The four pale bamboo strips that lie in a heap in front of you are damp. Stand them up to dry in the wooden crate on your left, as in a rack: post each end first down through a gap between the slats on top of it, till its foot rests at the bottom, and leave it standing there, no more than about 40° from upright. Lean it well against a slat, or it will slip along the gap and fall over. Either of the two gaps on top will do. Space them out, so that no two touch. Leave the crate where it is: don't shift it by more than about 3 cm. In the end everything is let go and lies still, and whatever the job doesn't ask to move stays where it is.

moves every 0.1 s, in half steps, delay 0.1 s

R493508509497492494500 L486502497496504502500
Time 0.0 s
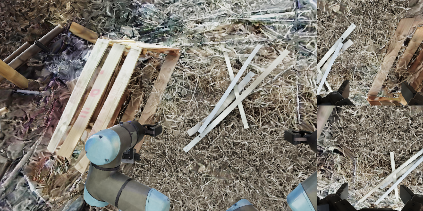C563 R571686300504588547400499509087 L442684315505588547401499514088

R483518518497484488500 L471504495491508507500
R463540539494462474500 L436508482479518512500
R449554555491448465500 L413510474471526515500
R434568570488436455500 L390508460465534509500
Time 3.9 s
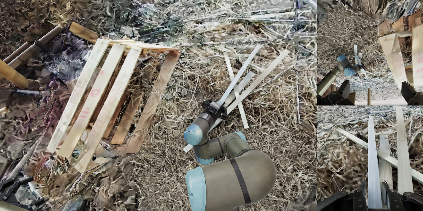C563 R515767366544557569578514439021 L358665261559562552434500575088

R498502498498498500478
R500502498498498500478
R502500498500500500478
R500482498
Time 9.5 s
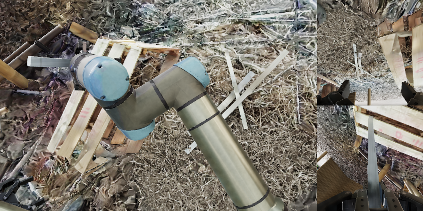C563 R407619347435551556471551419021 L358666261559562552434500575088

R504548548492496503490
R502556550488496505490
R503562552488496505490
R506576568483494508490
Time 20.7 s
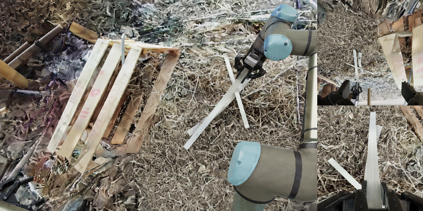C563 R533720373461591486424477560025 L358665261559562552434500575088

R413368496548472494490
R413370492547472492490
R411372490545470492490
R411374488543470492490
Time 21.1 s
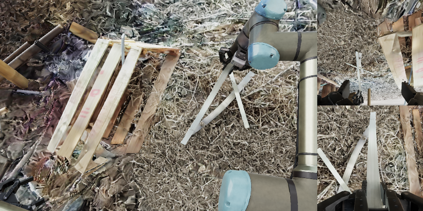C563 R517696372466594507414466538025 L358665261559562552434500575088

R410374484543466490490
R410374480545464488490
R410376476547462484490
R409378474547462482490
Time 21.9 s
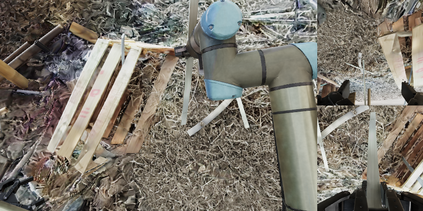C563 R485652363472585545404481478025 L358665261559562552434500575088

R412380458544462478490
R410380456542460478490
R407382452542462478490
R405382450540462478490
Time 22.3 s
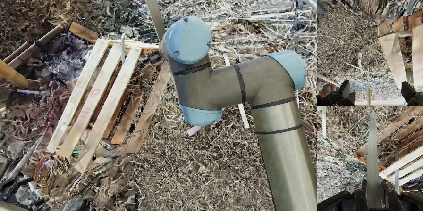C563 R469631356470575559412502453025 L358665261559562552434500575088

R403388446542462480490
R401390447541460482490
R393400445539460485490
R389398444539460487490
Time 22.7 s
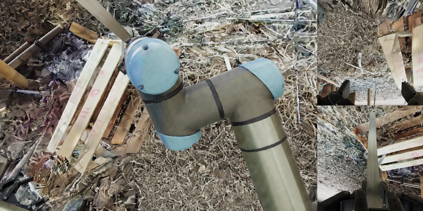C563 R451610345462562569427525437025 L358665261559562552434500575088

R377420447535458491490
R371430447532454495490
R361464452520452500490
R360488456512454503490
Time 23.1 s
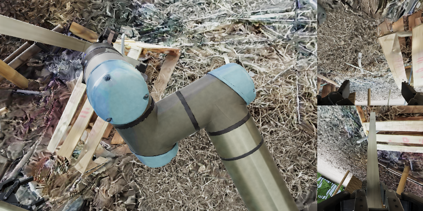C563 R429597336446550567447541426025 L358665261559562552434500575088

R377518467502462502490
R397526473498470502490
R434528484494480501490
R455522490496486500490
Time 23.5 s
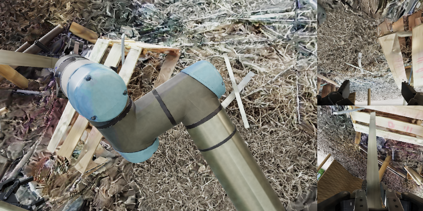C563 R409601330432549555462540417025 L358665261559562552434500575088

R482510498498494500490
R490506501
hold
hold
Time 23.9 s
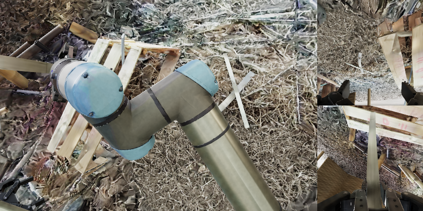C563 R407602329431549553464540416025 L358665261559562552434500575088

hold
hold
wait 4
R501512508
R501526516
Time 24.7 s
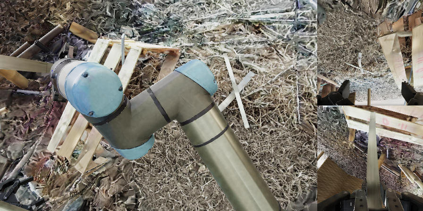C563 R407602330431549553464540416025 L358665261559562552434500575088

R504542528498500500490
R507542534496498500490
R505546536496498502490
R501550536496498502490
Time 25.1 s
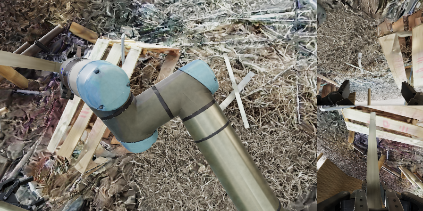C563 R407609334430550552464538415025 L358665261559562552434500575088

R497562538494498503490
R498564540492496503490
R499582554486496505490
R500592564484494505490
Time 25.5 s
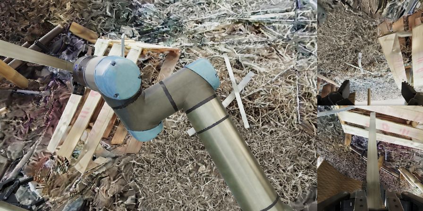C563 R407619341428550548465534413025 L358665261559562552434500575088

R501602576483494508490
R499606582483494508490
R502608586483494508490
R502610586481494508490
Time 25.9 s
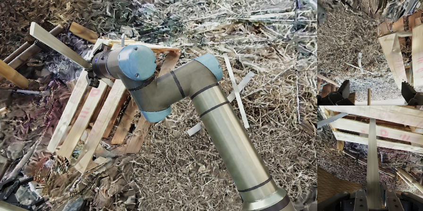C563 R407639357424551539467522408025 L358665261559562552434500575088

R503612580483492510490
R505616576485492511490
R506618564489494511490
R505618556491496511490
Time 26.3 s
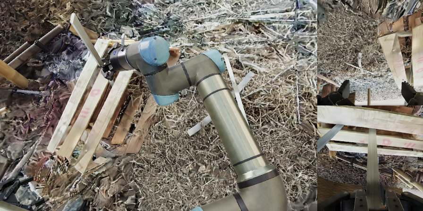C563 R407659370419550531470510405025 L358665261559562552434500575088

R499602538495496508490
R494584527497498506490
R489562513
R489550509
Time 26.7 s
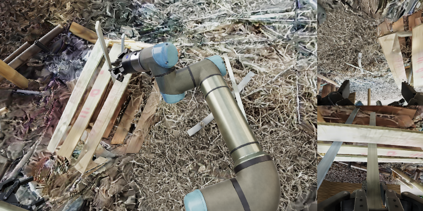C563 R407673376416547529471507405025 L358665261559562552434500575088

R488536505
R490528505
R494520503
R496516502
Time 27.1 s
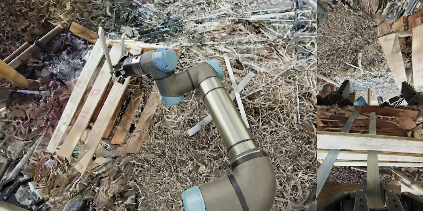C563 R405680377416547529471507405025 L358665261559562552434500575088

R498512500500500500529
R496512500500500500529
R498508500500500500529
R498506500498500500521
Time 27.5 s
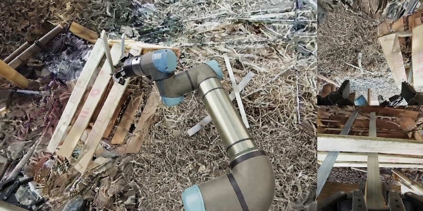C563 R404681377416546529471507405044 L358665261559562552434500575088

R500504500498500500510
R500504500
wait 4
R516494495
R529484489
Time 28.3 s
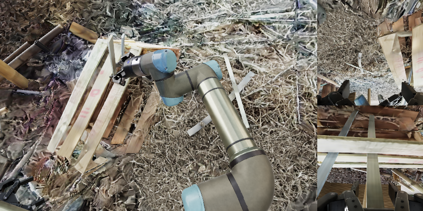C563 R404682377416547529471506405054 L358665261559562552434500575088

R554470479
R566458474
R592470470523494486500
R603486467544488472500
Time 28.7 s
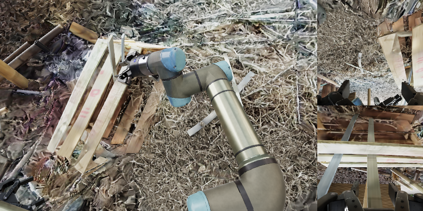C563 R414677374417547529471507405054 L358665261559562552434500575088

R621518463557482461500
R627536463555482461500
R635556462549482462500
R633562462547482462500
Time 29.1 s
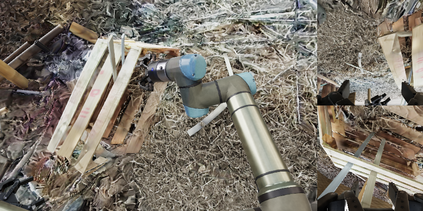C563 R435681368424554537486541410054 L358665261559562552434500575088

R633570464545482462492
R631574464545484464492
R632578466541484464492
R631580464539484464500
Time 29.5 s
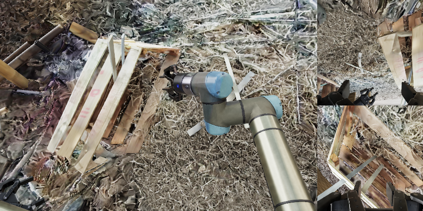C563 R462696360434560546509567426046 L358665261559562552434500575088

R630582466539484462500
R629584464539484462500
R628584467539484462500
R627586465537484463500
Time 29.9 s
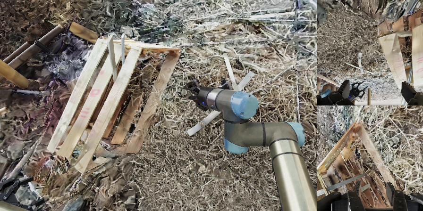C563 R485712354444562554532577445046 L358665261559562552434500575088

R626586467537484461500
R627588465536484459500
R626588467536482459500
R624588467536482459500
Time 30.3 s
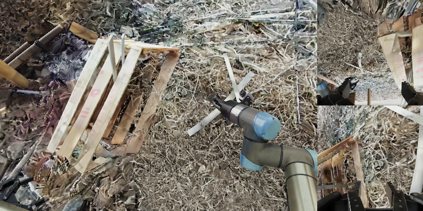C563 R508728348453562563556576467046 L358665261559562552434500575088

R620588469536482457500
R618592469536482455500
R610594470536478453500
R606594473536476451500
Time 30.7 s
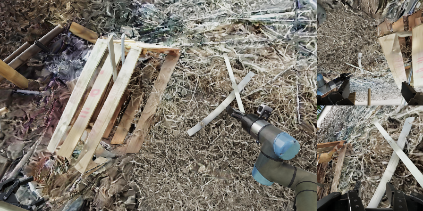C563 R530744343462558572577562490046 L358665261559562552434500575088

R579584483534476451500
R559574491532476453500
R528550498523482466500
R518534496516486476500
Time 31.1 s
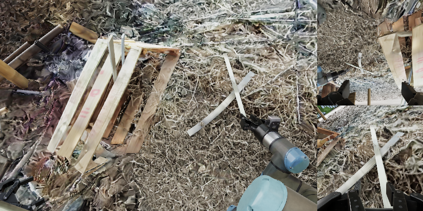C563 R542758341467554578592538513046 L358665261559562552434500575088

R504512500507494491500
R502506500504496496500
hold
hold
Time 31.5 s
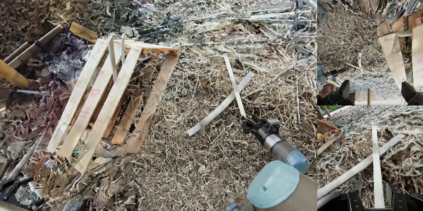C563 R542760341467553578593534516046 L358665261559562552434500575088

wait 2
R497516506
R493536511
R491554515
R491556517
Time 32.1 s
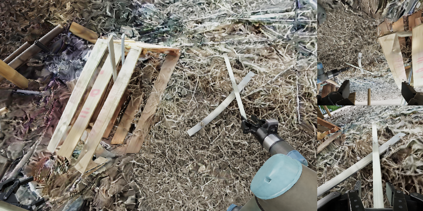C563 R541763342467552579593533517046 L358665261559562552434500575088

R493544515
R495534510
R499520506498502500460
R498516504498502500460
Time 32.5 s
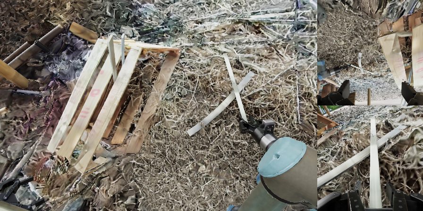C563 R540771344467553578593533517045 L358665261559562552434500575088

R498506502498502500460
R498504500500500502469
R500500500500500502479
R500500500500500502479
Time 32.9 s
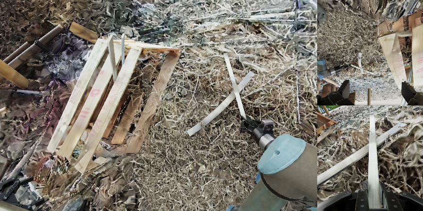C563 R540772345467553578593534516020 L358665261559562552434500575088

R500482500500500500479
R500466500
R500432500
R500416500
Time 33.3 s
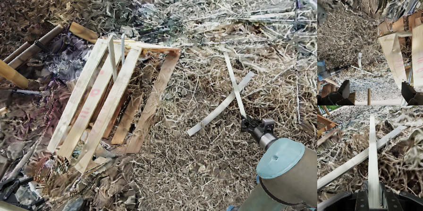C563 R540767345467553578593534516020 L358665261559562552434500575088

R500412500
R498428500
R498460500
R500482500
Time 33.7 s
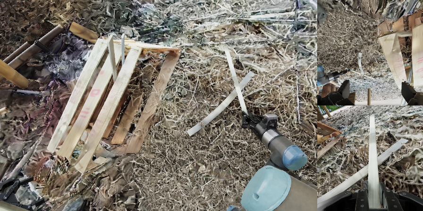C563 R540754345467553578593534516020 L358665261559562552434500575088

hold
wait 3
R496480502500502504490
R494460505501504508490
R483410508502506520490
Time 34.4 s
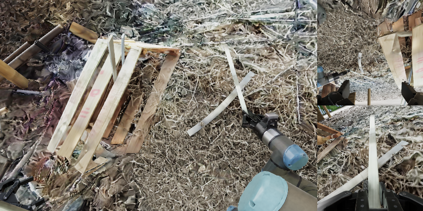C563 R540751345467552579592536515020 L358665261559562552434500575088

R472378506502508528490
R455348508503508534490
R447346509501508536490
R435344512499504536490
